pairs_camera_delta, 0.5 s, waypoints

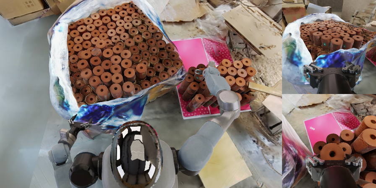R 511 -176 1431, 13 -14 98, 96 25 -10, 97. L -364 140 1106, 17 -54 82, 98 17 -9, 104. Camera 1653, 0 -36 -93

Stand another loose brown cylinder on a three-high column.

R: position x=-52 y=-18 z=-75 rotation rx=+0.2 ry=+0.0 rz=+0.5 grip=+2
